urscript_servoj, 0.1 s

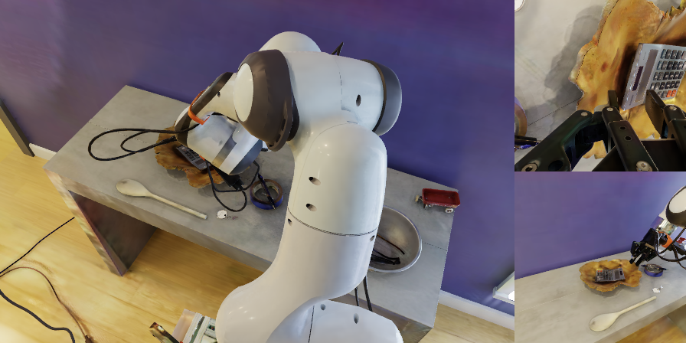R joints 8 30 31 -130 38 183 15, 491 367 103, 21 41 -88, 31 83 46, 33. Camera -188 -1 988, 59 22 -78, 35 -94 -1
servoj([0.1342, 0.5248, 0.5365, -2.2773, 0.6687, 3.1871, 0.2577])
rq_move(159)

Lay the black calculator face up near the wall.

servoj([0.0622, 0.6655, 0.6661, -2.2260, 0.7277, 3.3583, 0.3219])
